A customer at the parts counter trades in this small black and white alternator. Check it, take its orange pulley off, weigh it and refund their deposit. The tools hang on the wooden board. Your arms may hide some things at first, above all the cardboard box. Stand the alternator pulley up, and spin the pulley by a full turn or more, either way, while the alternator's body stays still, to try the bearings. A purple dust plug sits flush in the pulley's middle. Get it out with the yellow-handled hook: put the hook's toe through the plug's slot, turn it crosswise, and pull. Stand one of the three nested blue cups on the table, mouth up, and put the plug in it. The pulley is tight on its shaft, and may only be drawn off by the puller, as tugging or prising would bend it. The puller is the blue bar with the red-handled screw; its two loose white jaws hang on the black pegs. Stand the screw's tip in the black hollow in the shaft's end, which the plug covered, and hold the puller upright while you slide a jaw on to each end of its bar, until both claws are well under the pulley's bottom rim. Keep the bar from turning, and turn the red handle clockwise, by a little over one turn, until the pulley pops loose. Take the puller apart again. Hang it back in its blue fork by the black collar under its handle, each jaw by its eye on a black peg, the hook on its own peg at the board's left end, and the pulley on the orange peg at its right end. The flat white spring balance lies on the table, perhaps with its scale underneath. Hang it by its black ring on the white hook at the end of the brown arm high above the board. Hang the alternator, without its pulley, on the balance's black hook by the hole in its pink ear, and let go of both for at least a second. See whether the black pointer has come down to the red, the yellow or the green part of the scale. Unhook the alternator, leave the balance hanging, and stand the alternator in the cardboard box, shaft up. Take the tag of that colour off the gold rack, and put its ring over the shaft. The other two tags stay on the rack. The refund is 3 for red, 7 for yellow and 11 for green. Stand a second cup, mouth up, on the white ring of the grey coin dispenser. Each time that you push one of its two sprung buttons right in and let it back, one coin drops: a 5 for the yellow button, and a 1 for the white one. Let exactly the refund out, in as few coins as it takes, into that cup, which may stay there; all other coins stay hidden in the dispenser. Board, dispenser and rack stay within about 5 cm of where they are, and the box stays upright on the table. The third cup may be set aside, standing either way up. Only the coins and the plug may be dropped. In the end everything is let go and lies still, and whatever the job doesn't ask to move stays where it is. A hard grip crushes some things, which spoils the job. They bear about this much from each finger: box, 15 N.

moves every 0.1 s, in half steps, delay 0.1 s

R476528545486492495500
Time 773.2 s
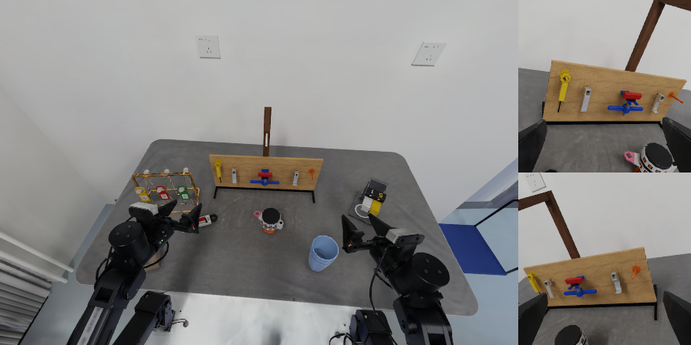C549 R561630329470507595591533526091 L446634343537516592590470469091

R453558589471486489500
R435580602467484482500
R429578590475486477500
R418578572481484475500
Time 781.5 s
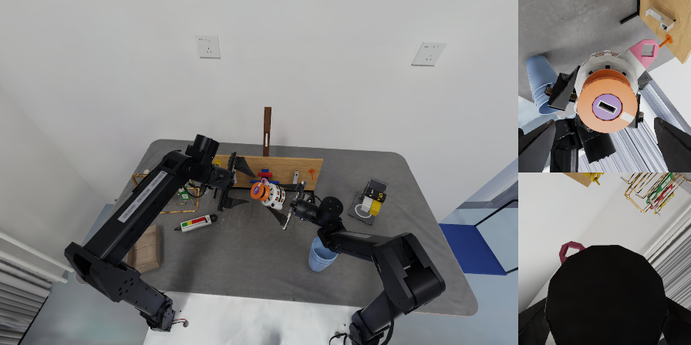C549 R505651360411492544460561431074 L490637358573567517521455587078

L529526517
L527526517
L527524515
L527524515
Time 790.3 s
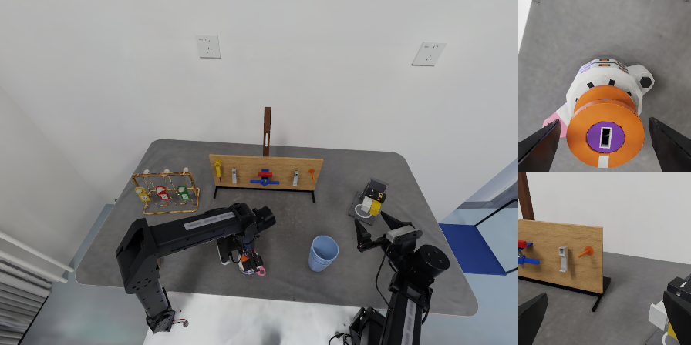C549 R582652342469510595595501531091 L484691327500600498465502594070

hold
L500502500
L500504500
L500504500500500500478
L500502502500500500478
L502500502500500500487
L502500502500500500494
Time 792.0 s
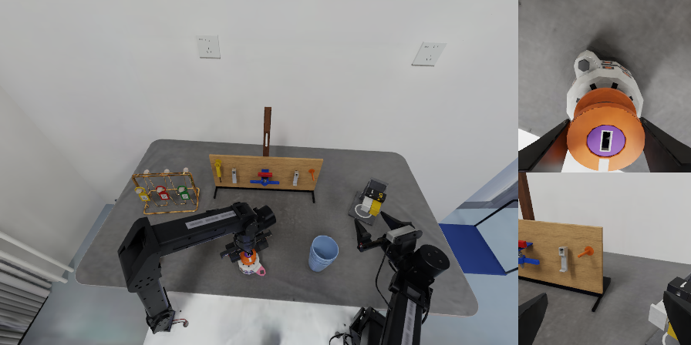C549 R582652342469510595595501531091 L487691328499600501595501531054

L498500498502690500500
L498500500502690500500
L498500500502690500500
L498500498502690502500
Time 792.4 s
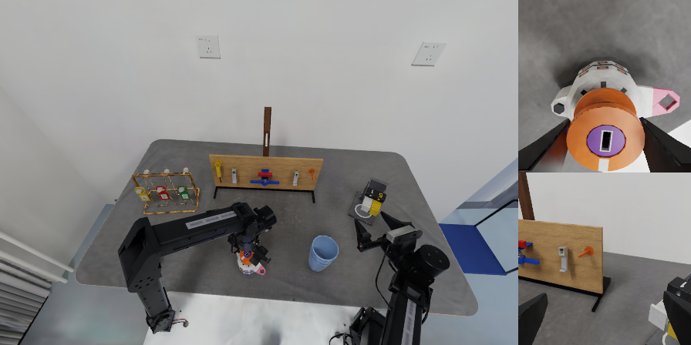C549 R582652342469510595595501531091 L488691326502600502566501425054

L500500498502690502500
L500500498500690500500
L500500498500690500500
L500500500500690500500
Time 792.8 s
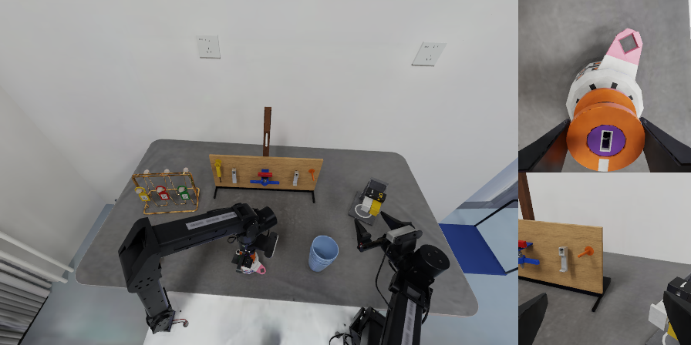C549 R582652342469510595595501531091 L486691324503600500458501409054

L500500500502690500500
L500500502502688498500
L502500502502688498500
L502500502502688498500
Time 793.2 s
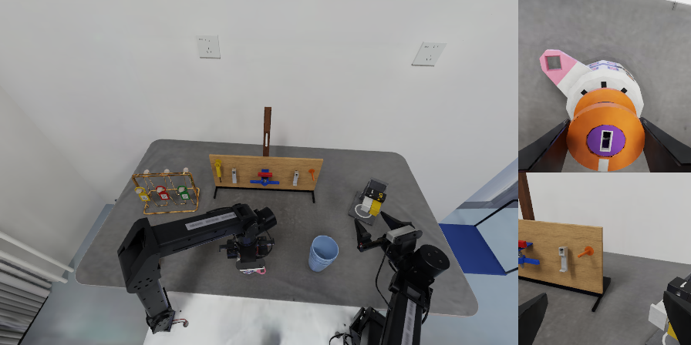C549 R582652342469510595595501531091 L484691325501600497400501502054

L502500502502624498500
L504500502500556498500
L504500502500516498514
L504500502500506498513
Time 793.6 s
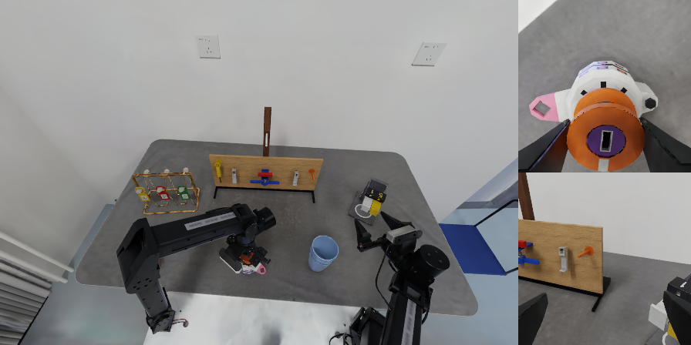C549 R582652342469510595595501531091 L483691326499600497422501563054

L502500500500502498509
hold
hold
hold
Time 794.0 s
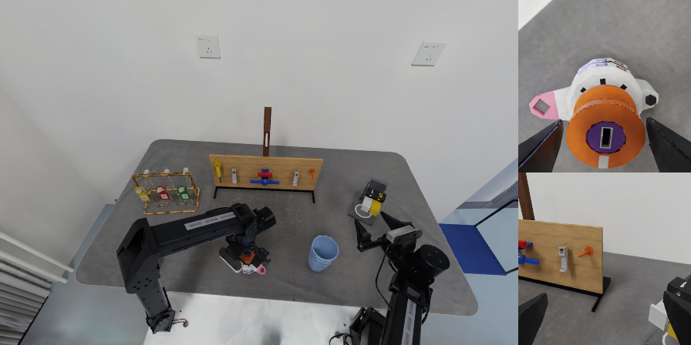C549 R582652342469510595595501531091 L484691326500600498423501564066

hold
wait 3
L502500500500432500500
L502500500500366500500
L500500500498322500500
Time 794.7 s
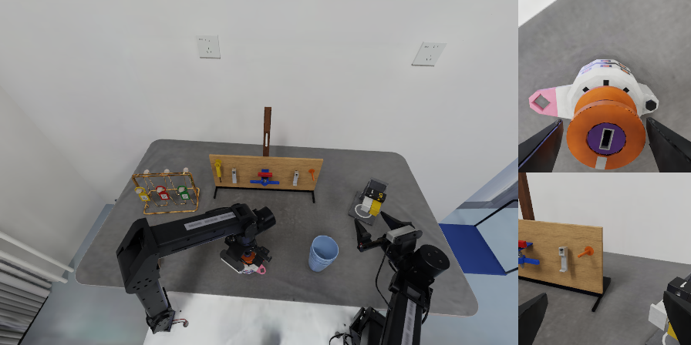C549 R582652342469510595595501531091 L484692326501600497411502546066

L502500500498310500500
L502500502498308500500
L502502500498308500500
L502502500498306500500
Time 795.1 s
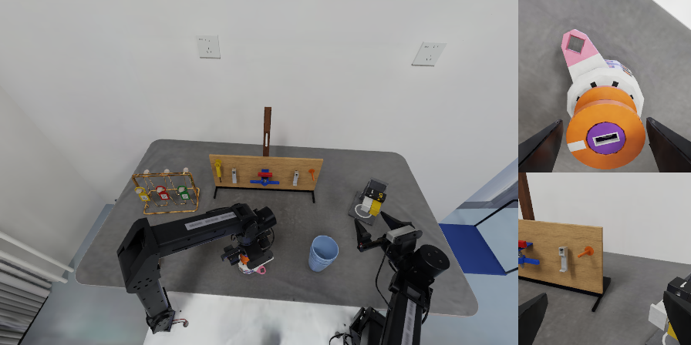C549 R582652342469510595595501531091 L485691324503600499422502438066

L502500500498306500500
L502500502498306500500
L504500502500306500500
L506500502500306500500
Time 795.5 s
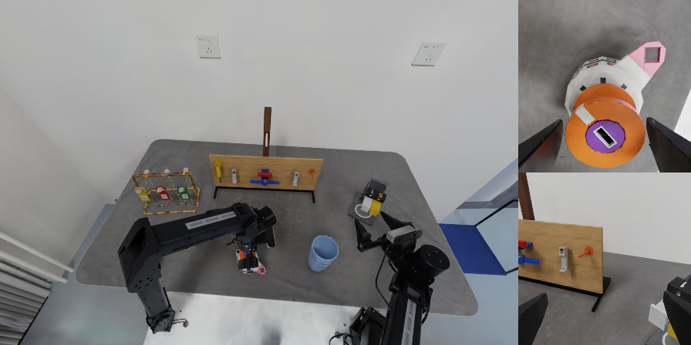C549 R582652342469510595595501531091 L487692324501600501528501404066

L506500502500306498500
L506500504500306498500
L504500504500306500500
L504498506502374500500
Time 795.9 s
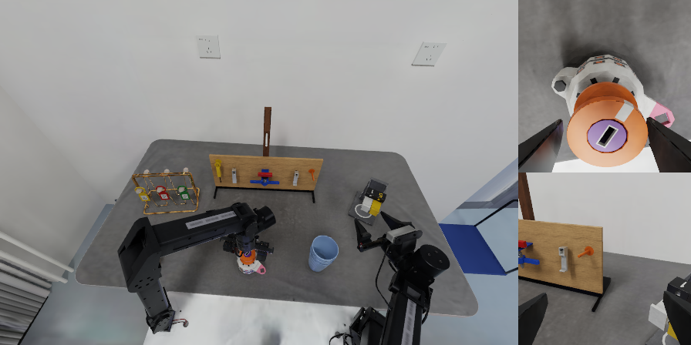C549 R582652342469510595595501531091 L487692326499600500599501490066

L502498506504442500500
L502498508504482500482
L502500506504494500482
L500500506504498500489
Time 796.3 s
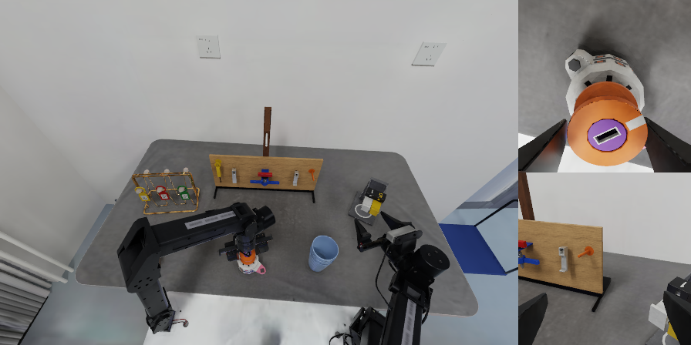C549 R582652342469510595595501531091 L487692327499600499596501529056

L500500506504498502494
L500500506504498502495
L500500506502500502495
L500500506502568500504
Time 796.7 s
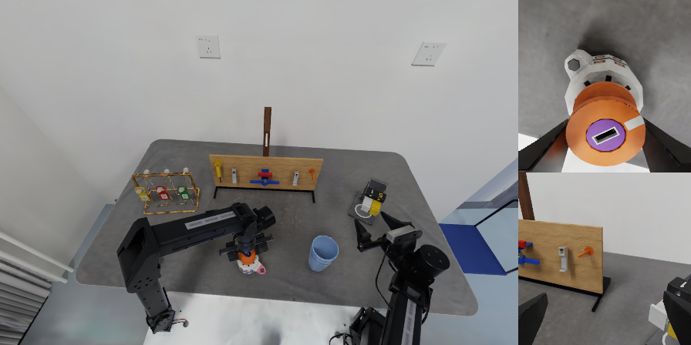C549 R582652342469510595595501531091 L487692327499600500595501530054

L500500506504636500500
L500500504504678500500
L500500504504688500500
L502500504502692498500
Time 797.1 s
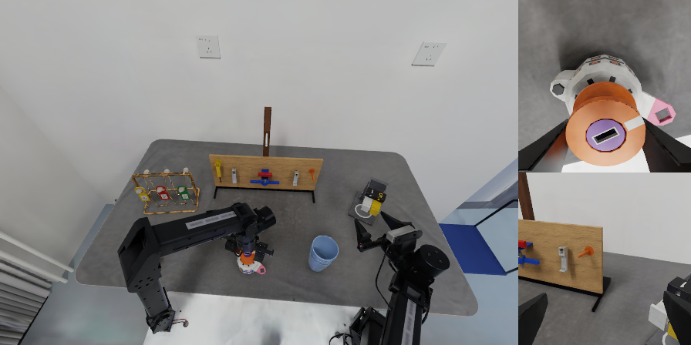C549 R582652342469510595595501531091 L487692326499600501589501454054

L504500504502694498500
L506500502500696498500
L508500500500694498500
L508500498500694498500
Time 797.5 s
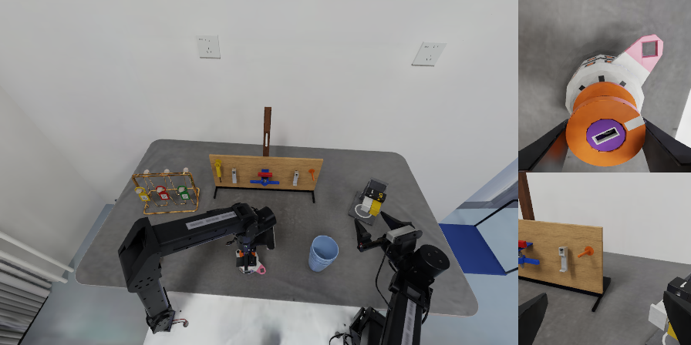C549 R582652342469510595595501531091 L486692324500600501491501400054

L508500498498694498500
L508500496496694498500
L506500494496694498500
L506500492496694498500
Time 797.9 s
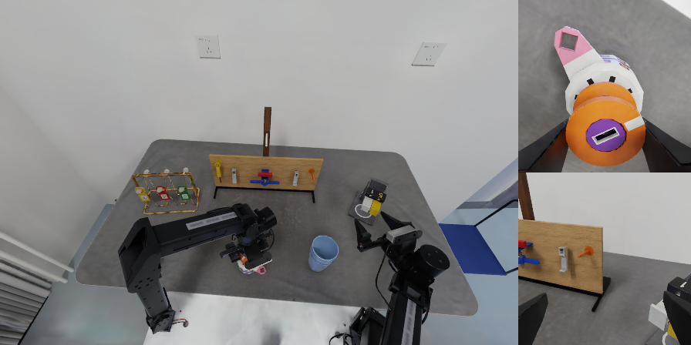C549 R582652342469510595595501531091 L484692325500600500404500471054

L504500492496694498500
L502500492496626498500
L500500492496558500500
L500500492496516500523
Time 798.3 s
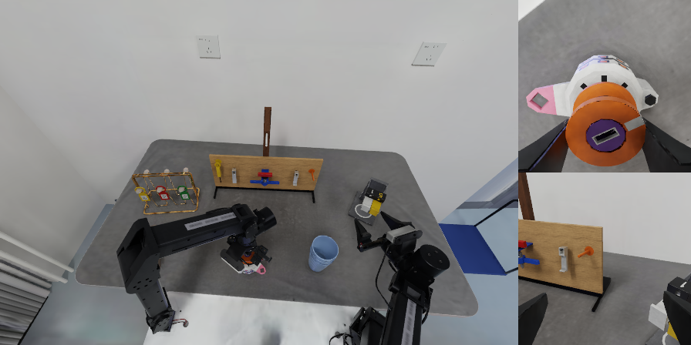C549 R582652342469510595595501531091 L484692327500600500421500561054

L498500492496506500523
L498500492496502500515
L500500492
L500500492
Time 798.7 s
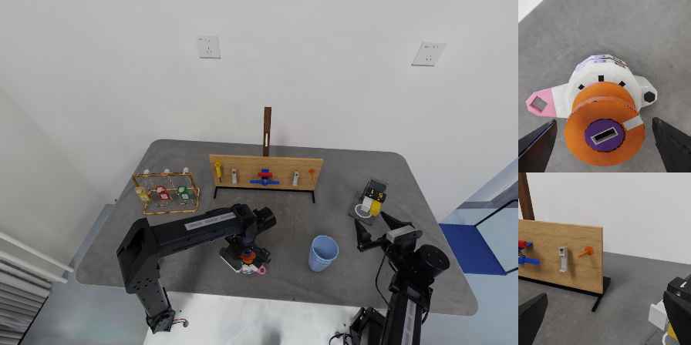C549 R582652342469510595595501531091 L484692327500600500423500564075

L500500492
L500500496
hold
hold
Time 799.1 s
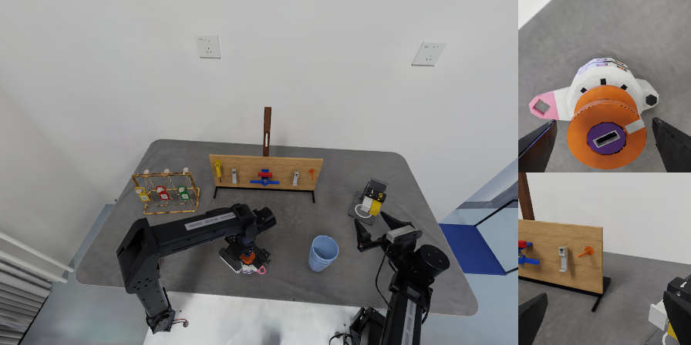C549 R582652342469510595595501531091 L484692326500600498423501564075

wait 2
L502468500500498498500
L502436500
L522422499499468486516
L536430498497440476516
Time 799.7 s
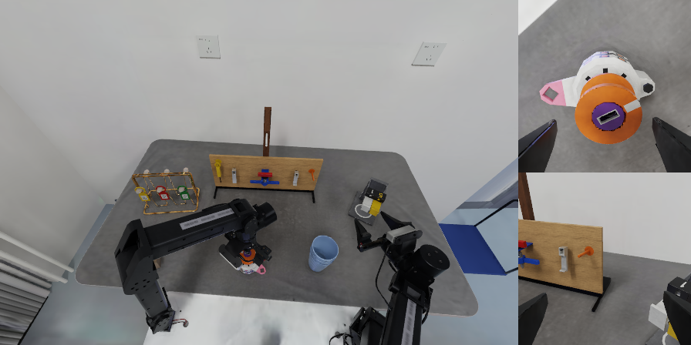C549 R582652342469510595595501531091 L485684327503600499422503563078

L552448497492420466509
L558460499490416462500
L564470503484414461500
L568476502480416459500
